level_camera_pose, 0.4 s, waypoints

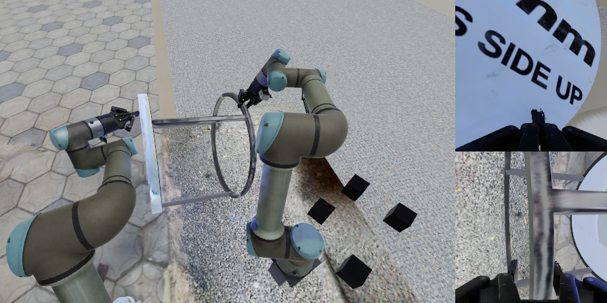R 78 753 913, -49 87 2, -84 -46 -28, 43. L -401 668 759, 55 30 78, -68 -39 63, 1. Camera 1321, 0 77 63, 100 0 0
R519688478451587502416454472043 L400667440555530578432461563001

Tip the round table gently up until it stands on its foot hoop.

R522689479451587501416453472042 L402666440555531577433461563000
